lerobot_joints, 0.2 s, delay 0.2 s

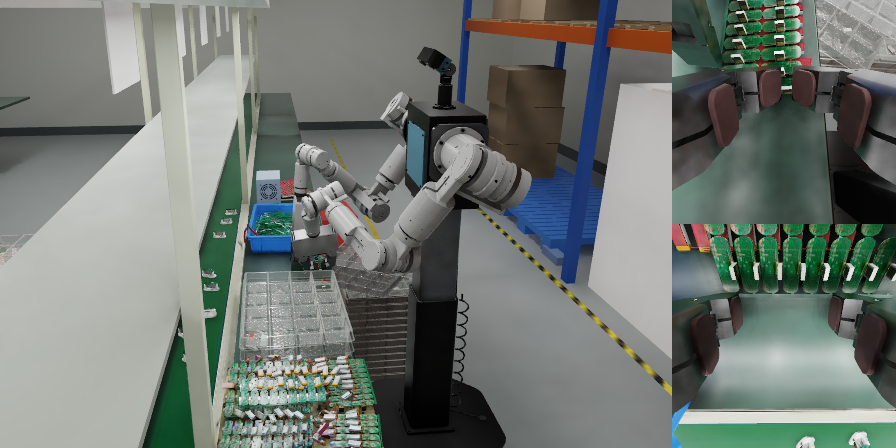R joints 126 -94 63 96 12 -125 33, 458 -345 17, 10 0 -100, 4 100 1, 101. L joints -117 -112 154 -73 -37 70 20, 366 -253 33, -12 -63 -77, -99 3 13, 16. Camera 518 1776 955, -10 -93 -34, -99 10 0
{"right_j1.pos": 126.3, "right_j2.pos": -93.8, "right_j3.pos": 63.4, "right_j4.pos": 96.0, "right_j5.pos": 12.4, "right_j6.pos": -124.8, "right_j7.pos": 32.5, "right_grip.pos": 100, "left_j1.pos": -117.4, "left_j2.pos": -111.6, "left_j3.pos": 154.5, "left_j4.pos": -73.3, "left_j5.pos": -37.5, "left_j6.pos": 69.8, "left_j7.pos": 19.5, "left_grip.pos": 16}

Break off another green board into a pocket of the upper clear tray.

{"right_j1.pos": 126.3, "right_j2.pos": -93.8, "right_j3.pos": 63.4, "right_j4.pos": 96.0, "right_j5.pos": 12.4, "right_j6.pos": -124.8, "right_j7.pos": 32.5, "right_grip.pos": 100, "left_j1.pos": -117.2, "left_j2.pos": -111.5, "left_j3.pos": 154.5, "left_j4.pos": -73.7, "left_j5.pos": -37.3, "left_j6.pos": 70.1, "left_j7.pos": 19.3, "left_grip.pos": 15}
